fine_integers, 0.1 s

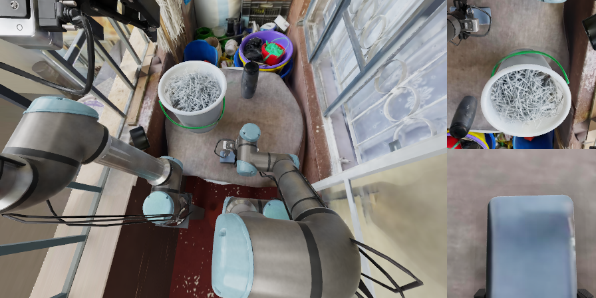R 288 -68 27, 1 14 -99, 100 0 1, 71. L 258 142 714, 47 2 -88, -1 100 2, 88. Camera -21 -46 907, 38 5 -93, 7 -100 -3
28752,-6799,2691,-21548,-21487,-1574,7119,25797,14214,71439,-15,26526,271,8758

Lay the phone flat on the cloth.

28747,-6701,2172,-21534,-21496,-1575,3062,25797,14213,71439,-15,26526,272,8760
